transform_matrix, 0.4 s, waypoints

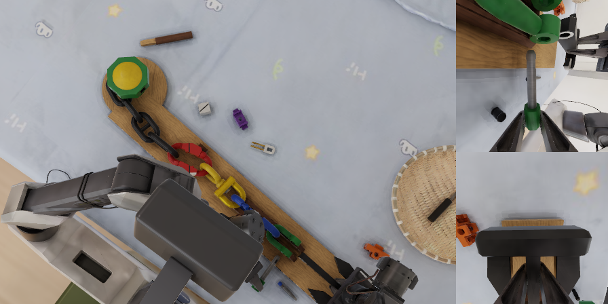R 233 -280 66, 3 29 -96, -99 10 0, 14. L 134 -138 50, -24 -78 -58, 1 -60 80, 20. Camera 167 -38 1190, 15 11 -98, 58 -82 0
right matrix: -0.099 -0.995 0.029 0.233 -0.951 0.103 0.290 -0.280 -0.292 0.001 -0.957 0.066; gripper: 0.014
left matrix: 0.970 0.014 -0.241 0.134 -0.184 -0.601 -0.777 -0.138 -0.156 0.799 -0.581 0.050; gripper: 0.020

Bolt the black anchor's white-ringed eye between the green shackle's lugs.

right matrix: -0.075 -0.997 0.025 0.236 -0.923 0.079 0.378 -0.257 -0.379 0.006 -0.926 0.075; gripper: 0.000
left matrix: 0.968 -0.017 -0.252 0.135 -0.179 -0.748 -0.639 -0.143 -0.177 0.664 -0.727 0.058; gripper: 0.000
